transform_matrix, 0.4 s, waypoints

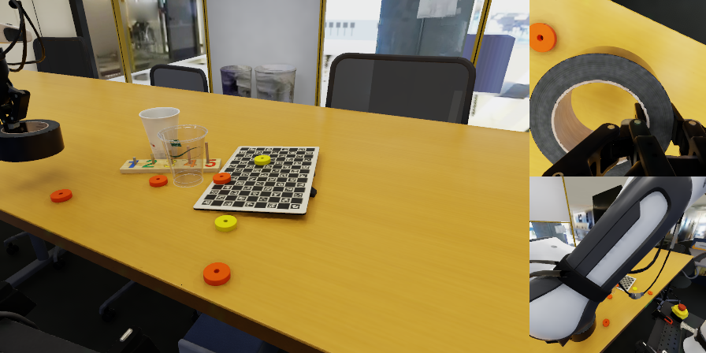R 419 351 99, -2 -1 -100, -27 96 0, 26. Camera -6 -369 332, 83 34 -44, 37 -93 -1
matrix: -0.962 -0.270 -0.025 0.419 -0.270 0.963 -0.006 0.351 0.025 0.001 -1.000 0.099; gripper: 0.026

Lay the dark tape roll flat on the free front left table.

matrix: -0.969 -0.247 -0.001 0.425 -0.247 0.969 -0.001 0.358 0.001 -0.001 -1.000 0.040; gripper: 0.000
